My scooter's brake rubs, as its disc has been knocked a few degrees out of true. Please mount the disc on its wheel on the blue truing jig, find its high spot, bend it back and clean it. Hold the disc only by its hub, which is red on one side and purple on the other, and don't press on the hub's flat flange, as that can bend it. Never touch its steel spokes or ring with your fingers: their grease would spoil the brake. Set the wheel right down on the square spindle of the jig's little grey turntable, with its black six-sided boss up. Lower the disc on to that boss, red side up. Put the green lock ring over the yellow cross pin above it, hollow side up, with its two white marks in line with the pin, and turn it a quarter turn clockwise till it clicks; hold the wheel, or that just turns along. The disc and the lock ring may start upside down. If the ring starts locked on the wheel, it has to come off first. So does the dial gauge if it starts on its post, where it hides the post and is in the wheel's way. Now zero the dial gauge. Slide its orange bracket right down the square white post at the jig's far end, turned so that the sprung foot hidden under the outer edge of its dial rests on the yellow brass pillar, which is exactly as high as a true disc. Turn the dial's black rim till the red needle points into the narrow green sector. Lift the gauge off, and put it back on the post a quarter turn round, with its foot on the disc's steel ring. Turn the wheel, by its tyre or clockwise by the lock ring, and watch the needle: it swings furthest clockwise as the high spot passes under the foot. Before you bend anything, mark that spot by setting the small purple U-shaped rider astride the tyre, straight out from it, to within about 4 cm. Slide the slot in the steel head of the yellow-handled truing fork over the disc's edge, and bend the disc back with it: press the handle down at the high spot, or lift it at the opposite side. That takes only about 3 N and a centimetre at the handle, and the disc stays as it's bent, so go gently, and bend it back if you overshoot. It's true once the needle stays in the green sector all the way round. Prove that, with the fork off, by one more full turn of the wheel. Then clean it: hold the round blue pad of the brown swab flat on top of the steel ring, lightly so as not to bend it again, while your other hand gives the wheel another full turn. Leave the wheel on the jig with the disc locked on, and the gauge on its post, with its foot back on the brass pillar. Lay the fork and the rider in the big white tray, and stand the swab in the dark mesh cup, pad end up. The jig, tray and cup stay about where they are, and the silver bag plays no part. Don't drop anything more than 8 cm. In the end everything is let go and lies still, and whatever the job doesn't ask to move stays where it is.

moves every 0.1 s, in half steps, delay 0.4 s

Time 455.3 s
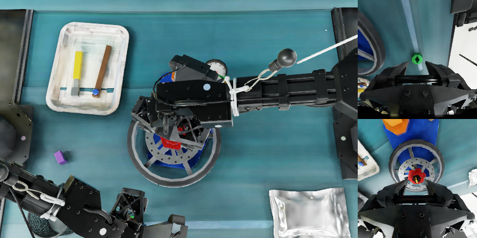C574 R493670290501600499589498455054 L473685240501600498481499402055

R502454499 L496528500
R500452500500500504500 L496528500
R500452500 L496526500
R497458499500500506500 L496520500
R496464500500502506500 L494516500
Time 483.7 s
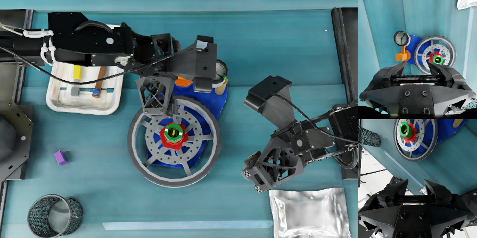C574 R531651267466593491574533558051 L499653308535593505493508401069

R497510499 L528484525499502509500
R497510497 L511492511
R497510497 L509480505501502493500
R497508497 L508470503501502491500
R499506498 L506466504501502491500
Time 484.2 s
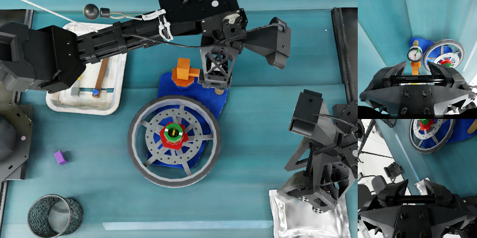C574 R545648260455587483545539580051 L518657322498600499486499401069

R499504498 L507462501503502490500
L507460501502502488500
L506460504502500488500
L505462502503500490500
L503462503503500492500
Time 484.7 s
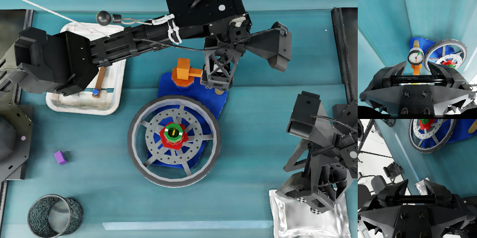C574 R544649260455588483545539580051 L519661323494600499485498401069

L501470502501500493500
L500480500
L498492501
L498504501
L499506498
